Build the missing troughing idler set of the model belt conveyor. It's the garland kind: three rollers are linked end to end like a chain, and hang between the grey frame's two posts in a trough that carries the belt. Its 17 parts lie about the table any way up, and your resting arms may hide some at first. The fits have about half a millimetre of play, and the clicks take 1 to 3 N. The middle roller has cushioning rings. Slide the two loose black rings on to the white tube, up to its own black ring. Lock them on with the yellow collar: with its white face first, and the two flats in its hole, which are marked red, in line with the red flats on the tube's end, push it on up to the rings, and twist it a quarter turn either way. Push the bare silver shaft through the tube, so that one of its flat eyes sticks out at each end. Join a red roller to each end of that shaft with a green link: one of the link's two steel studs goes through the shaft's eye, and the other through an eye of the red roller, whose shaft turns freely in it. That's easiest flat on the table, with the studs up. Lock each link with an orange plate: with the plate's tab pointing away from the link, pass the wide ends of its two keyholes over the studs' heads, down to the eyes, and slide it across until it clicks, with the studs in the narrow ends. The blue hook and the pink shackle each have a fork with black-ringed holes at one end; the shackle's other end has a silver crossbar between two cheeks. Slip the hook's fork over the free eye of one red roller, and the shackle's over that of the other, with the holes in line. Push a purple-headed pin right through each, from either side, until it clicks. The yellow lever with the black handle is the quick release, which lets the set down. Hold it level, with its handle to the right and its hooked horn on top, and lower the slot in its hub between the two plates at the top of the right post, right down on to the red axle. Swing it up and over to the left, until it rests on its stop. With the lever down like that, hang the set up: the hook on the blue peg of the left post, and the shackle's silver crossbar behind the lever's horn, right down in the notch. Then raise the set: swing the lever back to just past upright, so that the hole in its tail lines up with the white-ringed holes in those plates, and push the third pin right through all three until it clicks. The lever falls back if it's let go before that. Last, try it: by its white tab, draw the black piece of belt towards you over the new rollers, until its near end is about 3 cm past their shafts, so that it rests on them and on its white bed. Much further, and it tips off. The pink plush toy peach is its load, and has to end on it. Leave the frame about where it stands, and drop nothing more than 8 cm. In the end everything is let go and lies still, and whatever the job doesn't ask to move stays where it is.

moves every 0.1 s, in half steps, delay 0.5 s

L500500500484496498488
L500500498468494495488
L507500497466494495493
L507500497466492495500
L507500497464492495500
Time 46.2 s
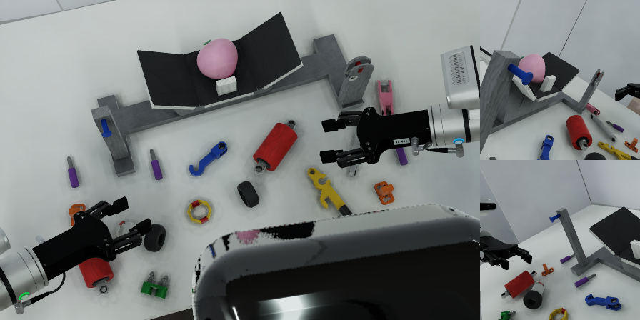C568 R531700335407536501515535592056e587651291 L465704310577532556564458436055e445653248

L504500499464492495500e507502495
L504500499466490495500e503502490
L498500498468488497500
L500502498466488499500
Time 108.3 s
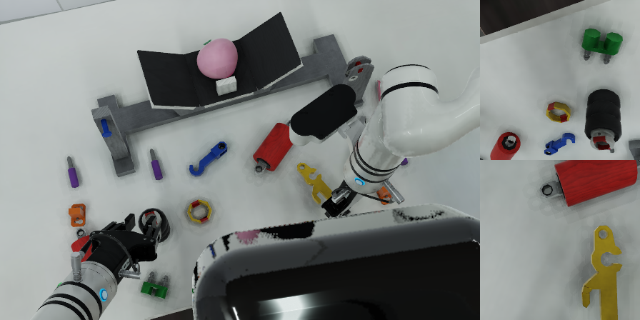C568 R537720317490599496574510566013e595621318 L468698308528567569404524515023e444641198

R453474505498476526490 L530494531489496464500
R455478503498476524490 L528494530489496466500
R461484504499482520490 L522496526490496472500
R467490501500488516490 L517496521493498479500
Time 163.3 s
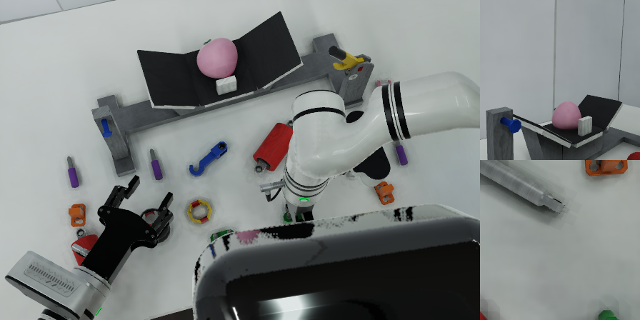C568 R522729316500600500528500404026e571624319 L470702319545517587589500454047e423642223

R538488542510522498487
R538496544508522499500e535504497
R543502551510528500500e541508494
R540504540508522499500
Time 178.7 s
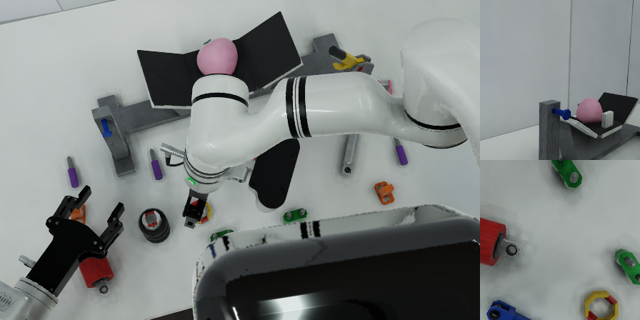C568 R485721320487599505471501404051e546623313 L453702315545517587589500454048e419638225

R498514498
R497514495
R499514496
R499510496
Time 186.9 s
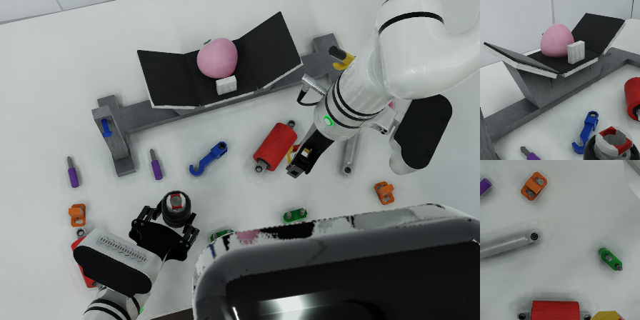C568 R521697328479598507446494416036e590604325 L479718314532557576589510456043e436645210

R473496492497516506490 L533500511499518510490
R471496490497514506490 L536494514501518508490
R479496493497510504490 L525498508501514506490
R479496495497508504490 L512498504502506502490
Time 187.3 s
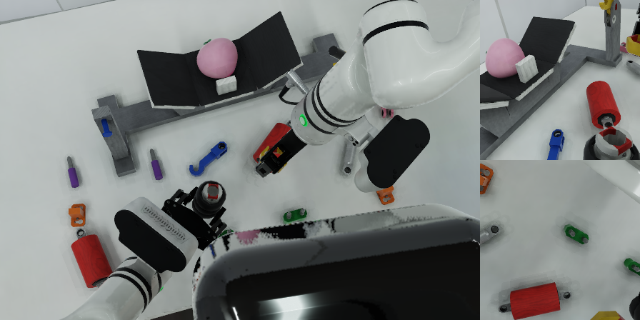C568 R511693326472596508433487427036e586606325 L491715318540561569578517439043e435647216

R480496497499508506490
R482498495499508504490
R487500494497506504490
R486498496499504504490
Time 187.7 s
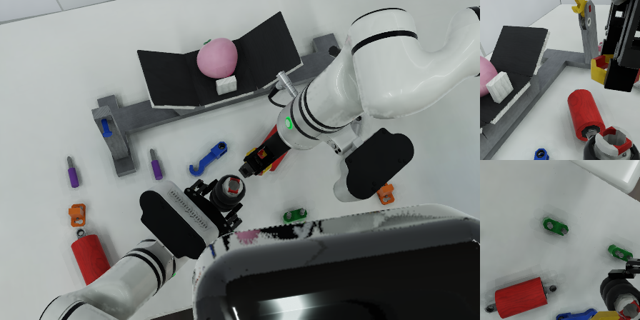C568 R506693325470595509426482435036e584609325 L497714320544563563569521431043e434649222

R488498498500506502490
R488498496498506502490
R488498498500506502490
R492498499
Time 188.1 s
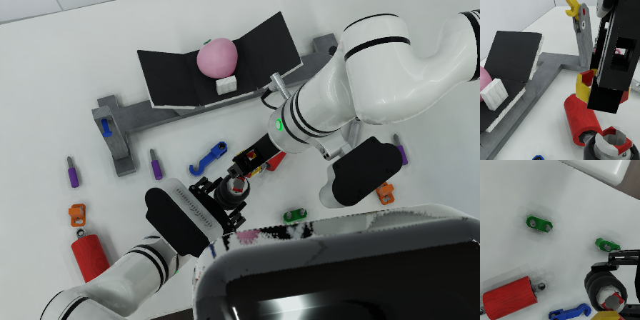C568 R503692324467594509423479439036e582610325 L497714320545563563569521431043e434649223

R496500497
hold
hold
hold
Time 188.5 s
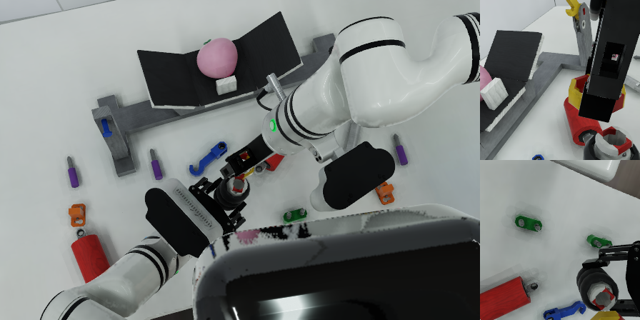C568 R501692324466594510420477444036e581611325 L497714320544563563569521431043e434649223

R501510490
R504516486
R504518484
R501512490
R501512492500498500490
R501510494
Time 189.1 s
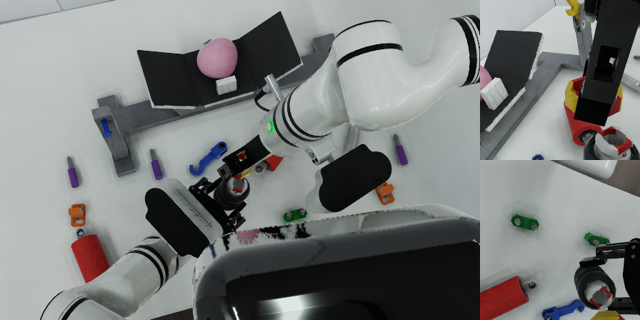C568 R500692323466593511421478444036e581612324 L497714320544563563569521431043e434649223

R501510494
R499510494
R499510496
R496510497
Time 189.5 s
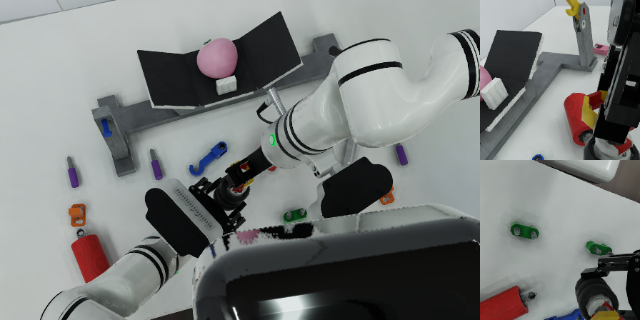C568 R501695321466594511421478443036e581614324 L497714320544563563569521431043e434649223

R498506500
hold
hold
hold
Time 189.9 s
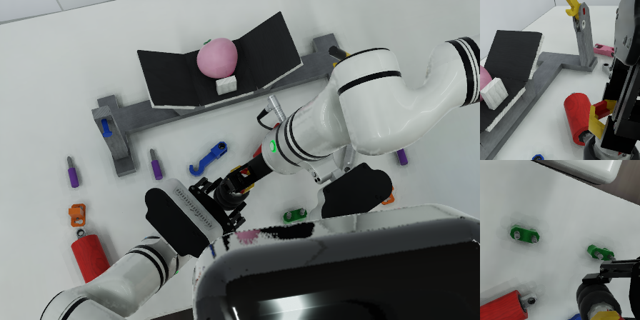C568 R501697320466594510421478443036e581615323 L497714320544563563569521431043e434649223

R498504500502500498490
R498506500504500501490
R498508500
R498510500
R496510499
R496510499
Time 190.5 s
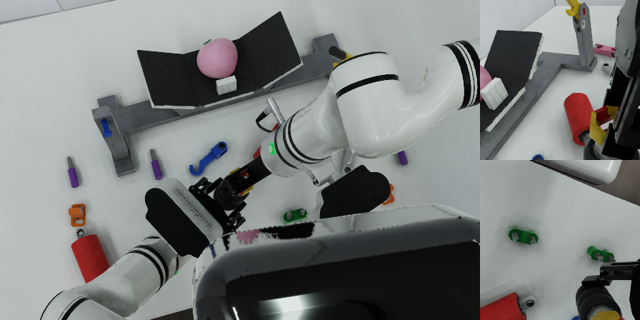C568 R501698320467594511421478443036e581616323 L497714320544563563569521431043e434649223

R498508500
R498508500
R498508500
R500504500
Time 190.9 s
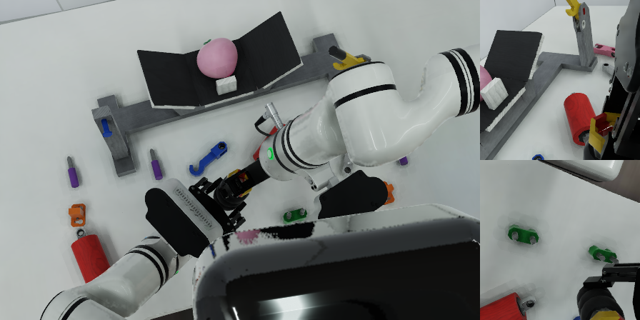C568 R500700320466593512421479443036e580617323 L497714320544563563569521431043e434649223

hold
hold
hold
R500502500504486499490
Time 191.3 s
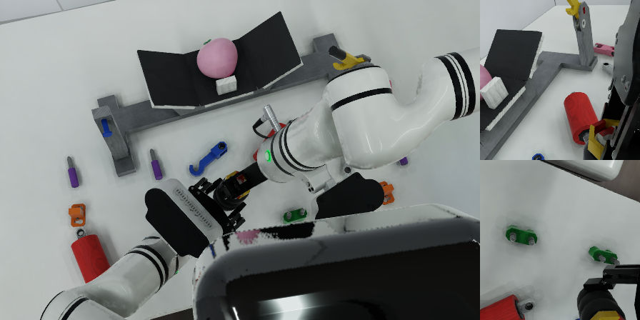C568 R500702320466593512421479443036e580618322 L497715320544563563569521431043e434649223

R500502500508470499490
R500498500510466500490
R500498502510468500490
R498498502508468499490
R498498500508468499490
R498498500510468500490
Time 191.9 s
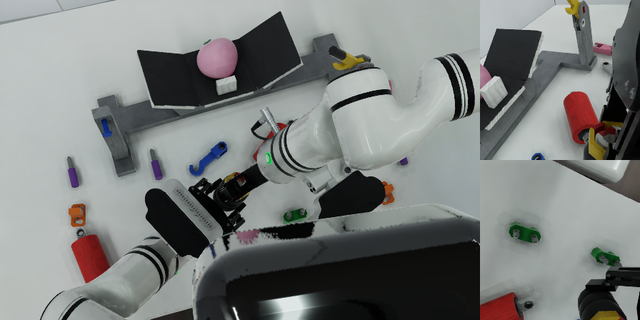C568 R500702320465593511428481433036e580617323 L497715320544564563569521431043e434649223

R500498500510466500490
R498498500508466499490
R498500500508468499490e506494501
R498500500508468501490e506496501
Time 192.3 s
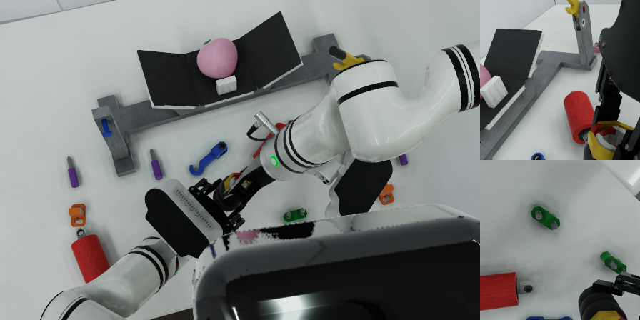C568 R500702320463593509447487416036e581614324 L497715320544564563569521431043e434649223

R500500500508468501490
R502500500508468499490
R502500500509468497490
R502498502508468499490
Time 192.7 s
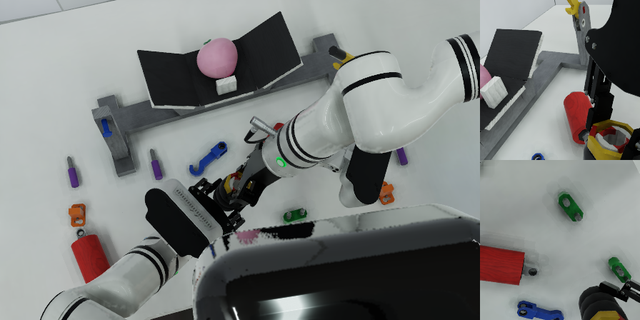C568 R500702320462592506472495404036e582611325 L497715320544563563569521431043e434649223

R500498500508468499490
R500498500508468499490
R500498498508468499490
R500500498508468499490
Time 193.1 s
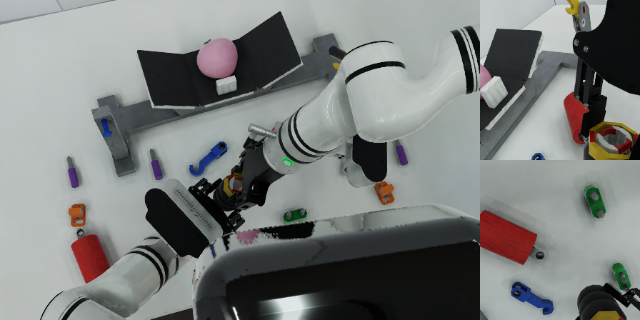C568 R500702320461592502497501400036e582609325 L497715320544564563569521431043e434649223

R500500500508468499490e496502499
R502500502508468499490e498504500
R502500500509468497490
R502500500504484499517
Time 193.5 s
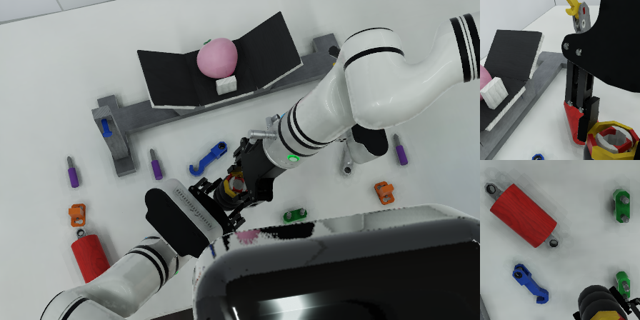C568 R500702320461592499522508403036e582606326 L497714320544563563569521431043e434649223

R500500500502496500517
R500500498500500500515
L498504498
L498504498
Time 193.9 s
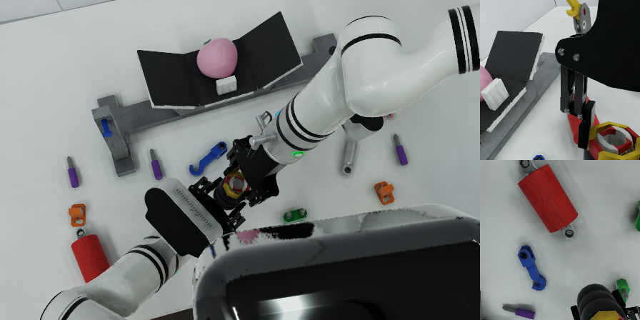C568 R500701320462592495546515413036e581606326 L497714320544563564569521431043e434649223

L498504498
L498504500
L498504500
hold
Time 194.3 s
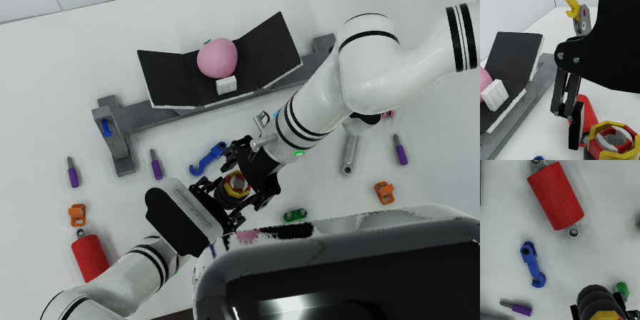C568 R500702320462592495548515413052e581606326 L497714320545563564569521431043e434649223

hold
hold
R518478505505496497500 L502500498489492492490
R535454507509492495500 L505498497478484483490
R546476515518486489478 L507494497477480478490
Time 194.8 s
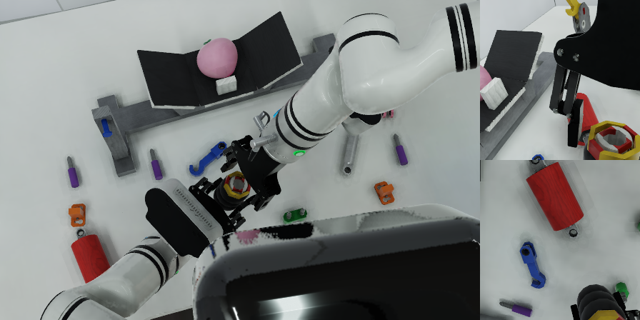C568 R500702320462593495548515413052e581604326 L497715320544563563569521431043e434649223

R554508518523480483478 L507496497477480478490
R552522516525474481487 L509498495477480480490
R550524518525474481500 L509498497477478480490
R549528513523474481500e494520499 L509498497477478478490
R547530511521474481500e494532497 L507498495477478480490
R551538508519474479500 L507498495476478482490
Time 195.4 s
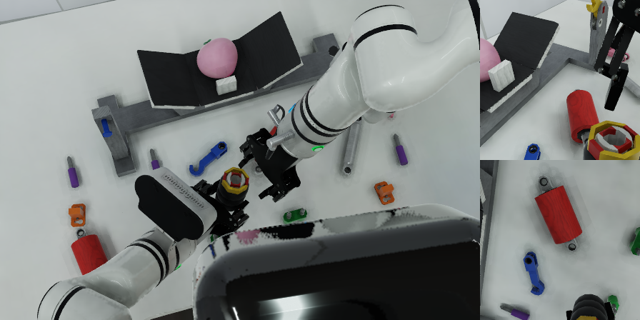C568 R509698321470595501558519421033e583599327 L498714320546567559579499439043e436650224

R551540508520474477500 L509498495476480482490
R547540509518474476500 L507498495476478482490e502502514
R543542508517474478500e492558489 L509496497476478482490e496502516
R545546511516474476500e498570484 L505498497478480485490
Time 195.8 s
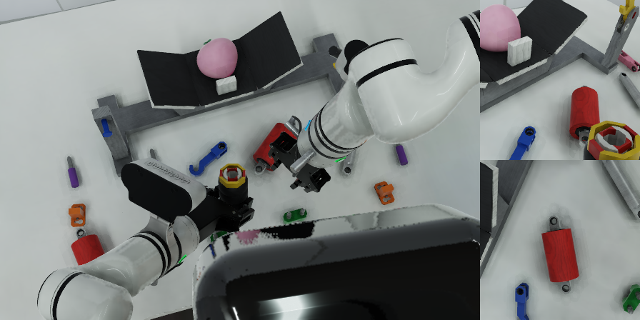C568 R520703324483597514574522437032e580600327 L499714319546570554587477455043e440652225

R552554504512476473500 L505500497476478484490
R526530500508486485500 L505500497487488490490
R520528501506488487500e503546482 L506498499489488492490e484496514
R531536507509482483500e506556477 L503500496481482489490e479496519
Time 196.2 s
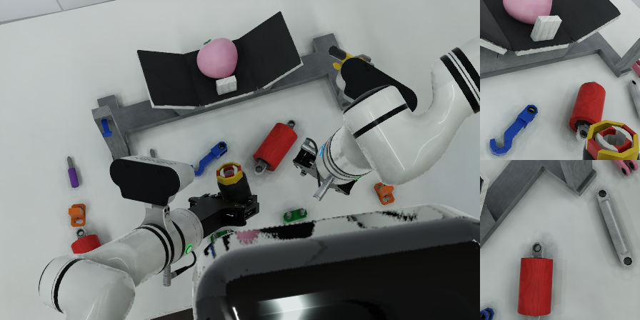C568 R531711328496596526588516456032e577606326 L501713318547573550588459476043e443653227

R533536497506488485500 L498500500489490494490
R513518496503494492500 L501500496483484489490
R500506498e517528484 L505500495476478486490
Re527532482 L509500497476478486490e492498523
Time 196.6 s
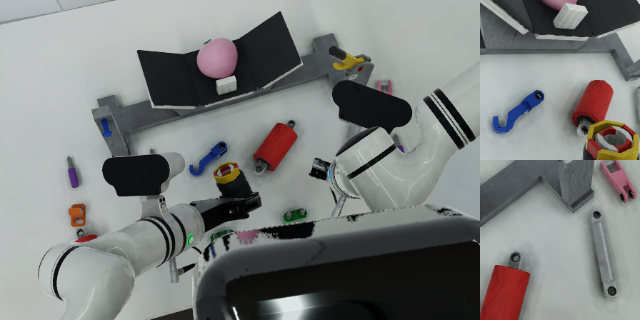C568 R538719329506594534595506469032e575616323 L502713318548574546585448495043e445654229

R505504497 L509500497476476486490e484496524
L501500496477478489490
Re517522484 L503500494477476489490
Re521528481 L509500495475476488490
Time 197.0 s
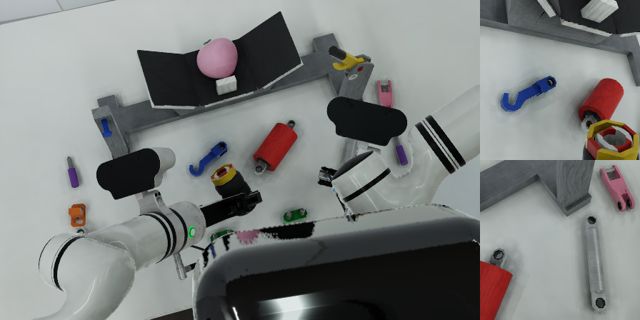C568 R542723329510592537597500475032e576623320 L502713317548577542580442513042e444654232

R505504495 L507500497475476488490e490496527
L507500497475476488490e480494527
L501502496477478491490
Re515520484 L503502496477476492490
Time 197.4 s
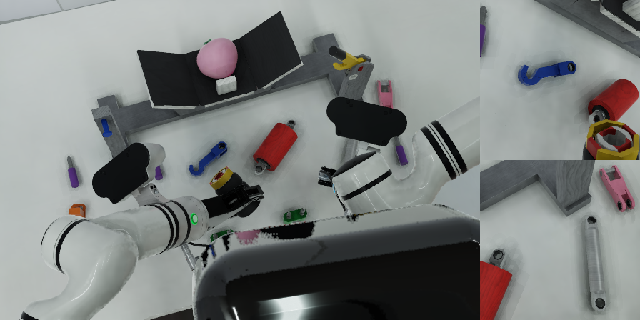C568 R542723330510592537597500475032e578627318 L504713317549579537569439538042e444654236

Re515524480 L507500495475474490490
R503504496 L507500497475474490490e488494527
R498502498 L507502495475474492490e479490529
L500500498479478495490
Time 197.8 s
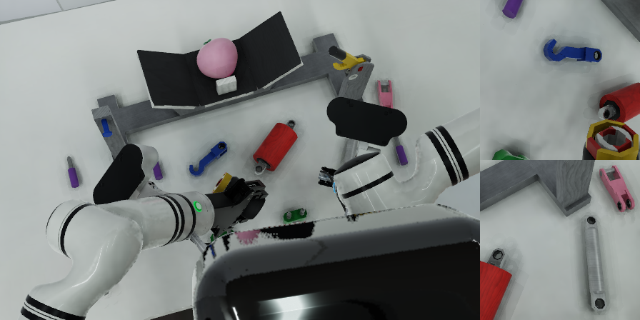C568 R543723329510592537597499474032e581630316 L505713316550581532554442561042e444654240

Re510512489 L501502496477476492490
Re510514487 L507500495475474492490
R502502498 L509500495475474492490e492492527
L509500497477474494490e483490530
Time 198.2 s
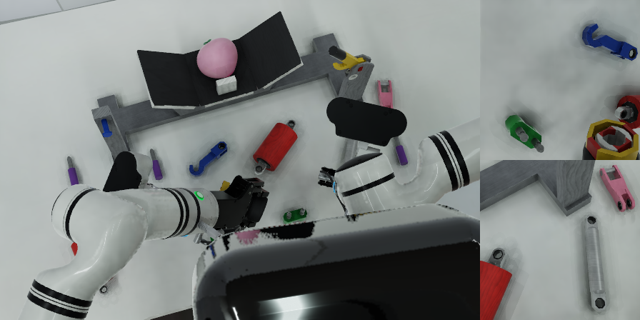C568 R543724329510592537597500474032e582633314 L507713315550582527535452581042e446654244

L500502498476476496490
L503502496476476496490
Re508510489 L507500495475474494490
Re508512489 L507502495474474496490e492490525
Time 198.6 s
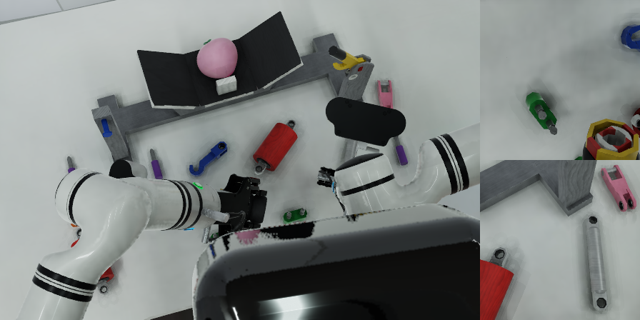C568 R542724329510592537597500474032e583634313 L509713314551584521515467593042e447654248

R503502496 L507502495476474496490e484488528
L500500500478474497490
L500502498476474496490
L505500497486486498490
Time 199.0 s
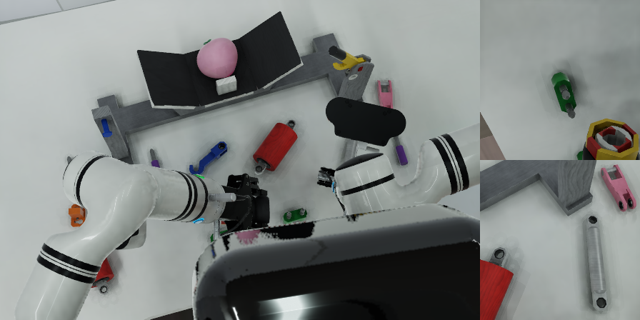C568 R542723329510592537597500475032e583634312 L509713314550585516494485599042e446652253

Le491494509
Le487494506
L493500503
L496500501
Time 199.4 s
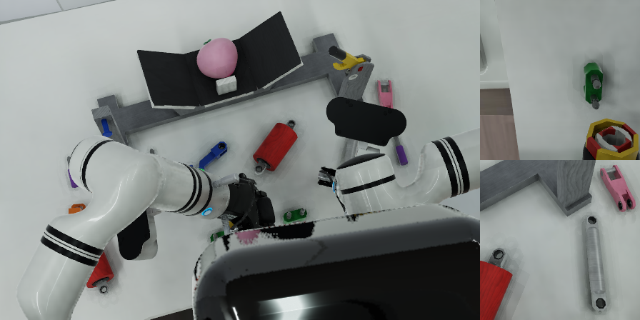C568 R543724329510592537597500474032e584636311 L510714313550586510474503596042e446651257

hold
hold
hold
hold
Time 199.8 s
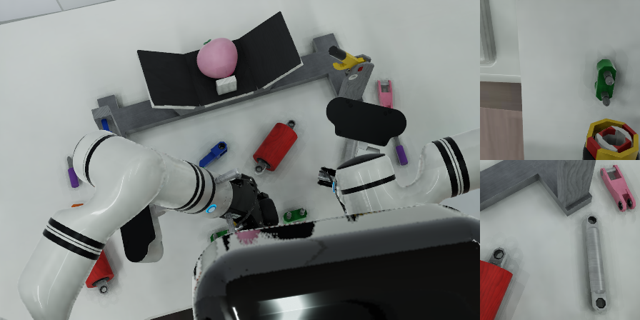C568 R543724329510592537597500474032e584635311 L511713313550586510473505596042e446651258

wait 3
R504506515
R508510527
R510508530
R505506519
R502510510
R501514508
R501514506
R499512504
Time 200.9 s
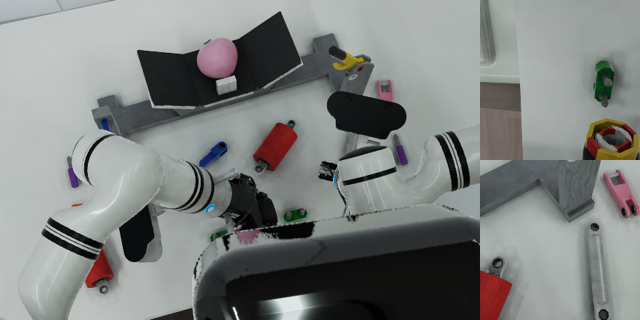C568 R544725333510592537597500474032e585635311 L511713313550586510473505596042e446651258

R499510504
R502508502e505508491
R502510502e505510491
R502512502
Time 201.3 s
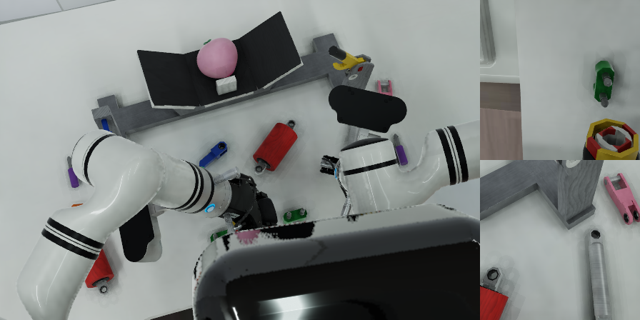C568 R544727335510592537597500474032e585635311 L511713313550586510473505596042e446651258

R498506502500500502469
R498502500500500502469
R500500500500500500483
R500500500500500500487
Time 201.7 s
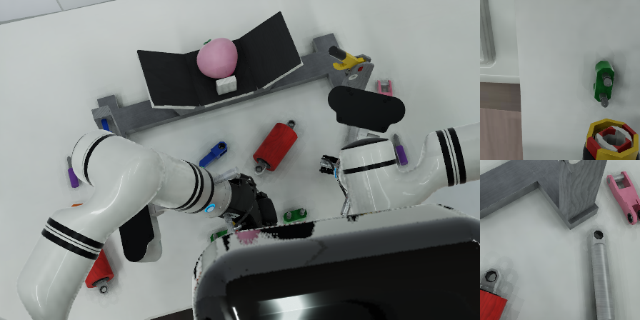C568 R545729336510592537597499474031e586636311 L511713313550586510473505596042e446651258

R500500500500500500487
R500500502500500500487
hold
hold
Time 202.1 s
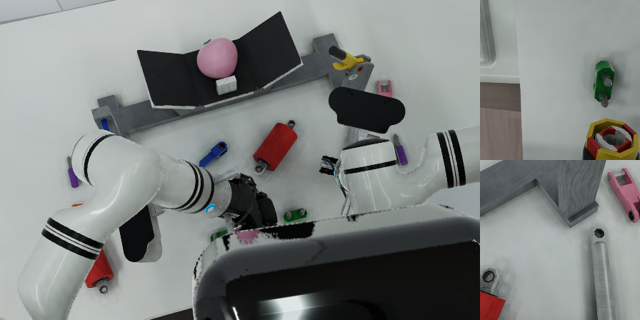C568 R544730336510592537597500474014e586636310 L511713313550586510473505596042e446651258

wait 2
R501472492498494500490 L514516504
R504442484496488497490 L527530506
R507454495500492498490 L526520504
R511466483498484498490 L512504502e479486519
R512460461495470495490 Le466482521
R514464464493466495490 L493500505
R512472473493464495490
R508484485495464495490
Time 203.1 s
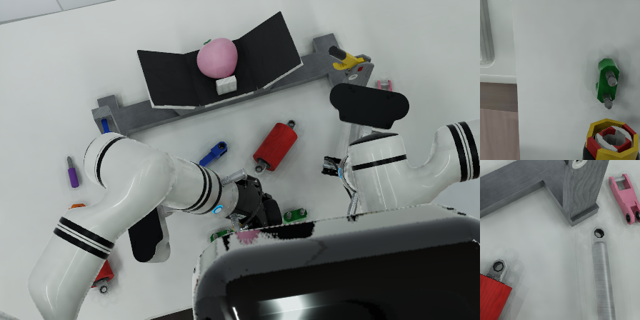C568 R544722334508593536598499480014e589633312 L514717313550586510472505596042e447650259

R505492493494466497490 Le477484517
R503496496496466497490 Le473480520
R503498496496464497490e529482498 L495500505
R501498492496464499490e531486493
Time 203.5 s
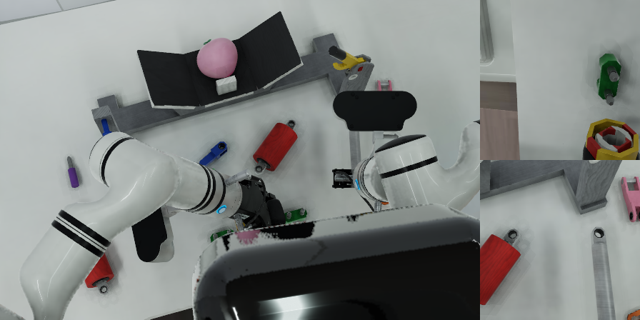C568 R546716326502595532600496505014e593627315 L514717314550586510473505596042e443648262

R506500489496468499490
R508502489496466499490 Le486488512
R506500489498464500490 Le483484516
R503498490498464500490e530486490 L495500503
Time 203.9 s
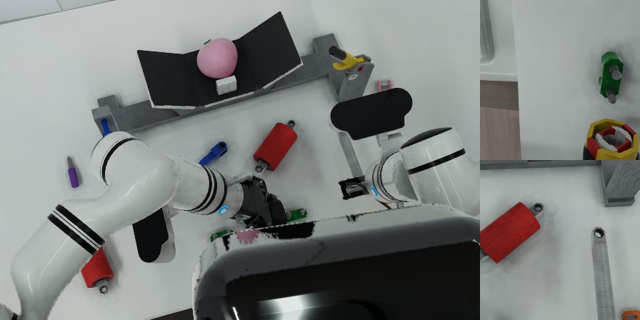C568 R546715324496596529594494533014e598621316 L514717314550586510473505596042e440646264

R501498492500464500490e530492486
R506502487498468502490
R506500487498466502490
R505498491500466502490 Le490490511
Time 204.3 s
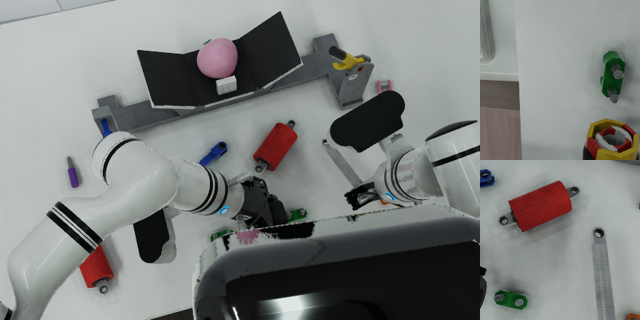C568 R547715321489597524582495557014e603618315 L514717313550586510473505596042e439645265

R503498490502464502490e529492484 Le490488513
R502498488504464503490e530498478 L497498504
R507502483500468502490
R504500488502466502490
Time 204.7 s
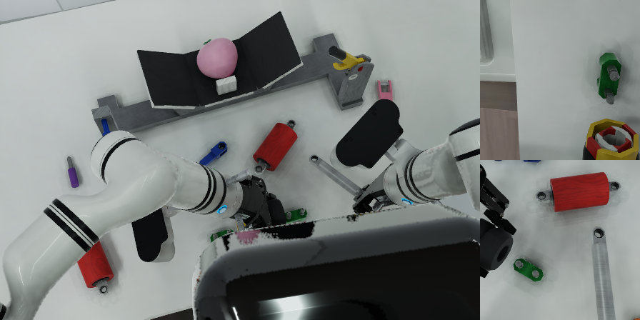C568 R547715319483597519563496577014e609614314 L514717314550586510473505596042e438644266

R503498494503466505490e522488485
R501498494503464505490e525492480
R507502491503468505490 Le493490509
R502502498503468505490 Le492488511
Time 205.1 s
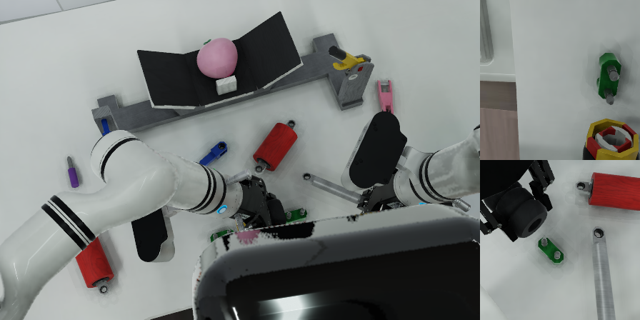C568 R548715316476596514539496592014e613611311 L514717314550586510473505596042e437643267

R501502504505468505490
R492500523507466507490e499480506
R494506529505466507490e490480513
R491506533505474507490
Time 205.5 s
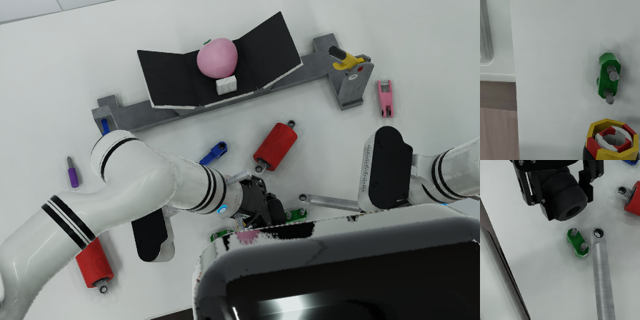C568 R547715315470595510512494599014e616607310 L514717313550586509472505596042e436643267

R489504531505478507490
R488502528503482505490
R489500523502490502490
R485500504
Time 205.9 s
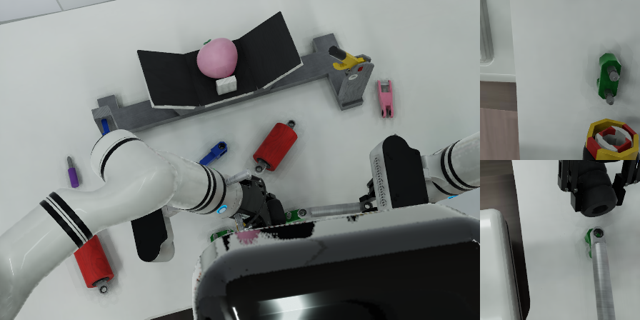C568 R548716318464593505485489598014e616602312 L514717314550586510473505596042e435642268

R486500496e512522488 Le495492509
R487500494e519528483 Le495490509
R496506487
R494504489
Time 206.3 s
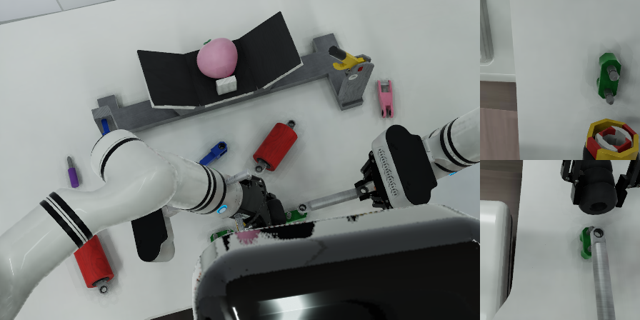C568 R546717323461592502472486595014e612600315 L514717314550586510473505596042e435641268

R489500494
R491500495e515528482
R495500495e517526482
R504506488
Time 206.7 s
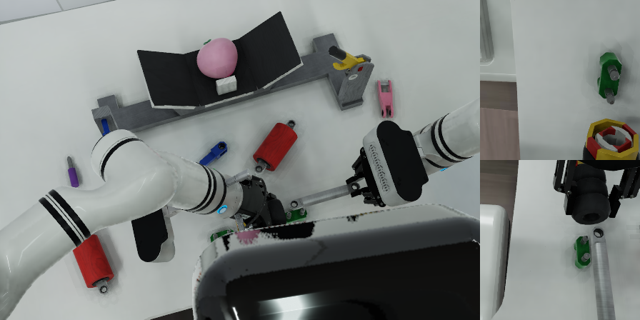C568 R544717323461592502472486595014e613603314 L514717314550586510473505596042e435640269

R503504494
hold
hold
hold
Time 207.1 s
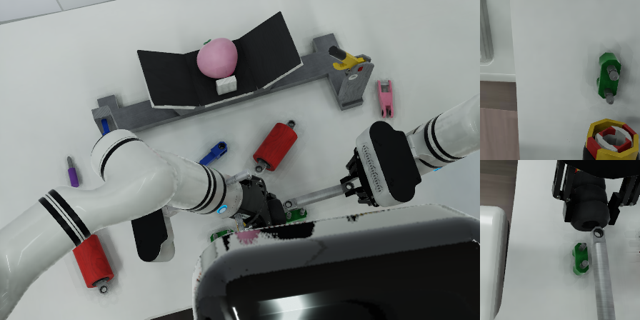C568 R542717323461592503473486595014e614606312 L514717314550586510473505596042e435640269

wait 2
R498498500
R496496499500500502490
R492498497e508516487
R490498497e508524485
R491502491
R489502492
R483500493
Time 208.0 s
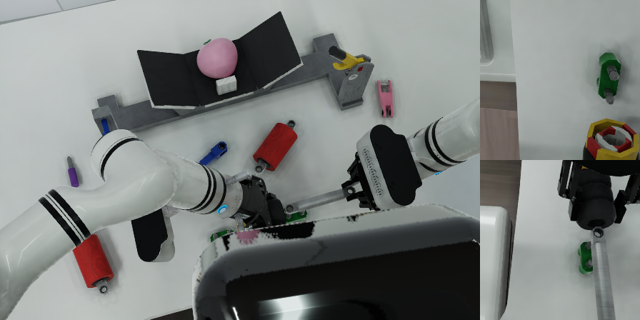C568 R542717322461592502472486595014e615608311 L514717314550586510473505596042e435640269

R481498493
R479498495
R475496494e494520497 L506498501
R471494492e492520497 L508496501
